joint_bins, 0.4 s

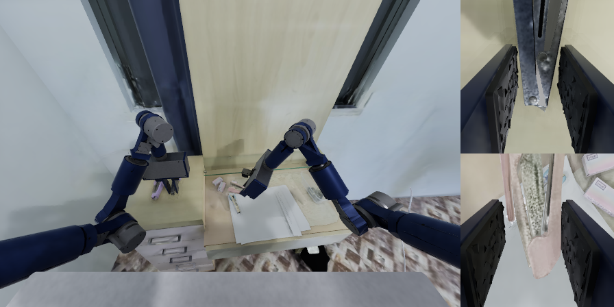R joints -45 88 58 -95 40 110 -17, 484 -62 144, 15 34 -93, 91 -42 -1, 30. L joints -128 -105 122 -98 -13 137 -49, 487 222 143, 0 1 -100, 10 -100 -1, 22. Torso joints 406. Base. Camera 117 0 657, 75 0 -66, 0 -100 0

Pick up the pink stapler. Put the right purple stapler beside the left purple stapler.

135 148 120 148 118 121 128 56 138 133 131 126 129 118 132 108 128 128 128 129
